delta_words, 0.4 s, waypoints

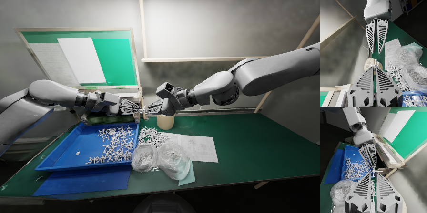R -61 273 404, -72 52 46, 25 -43 87, 19. L -130 292 431, 71 52 47, 1 66 -75, 7. Base. Camera 652, -1 53 85, 100 1 0

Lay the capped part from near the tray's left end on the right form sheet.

R left 2 up 1 near 1 open 8 L right 0 close 5
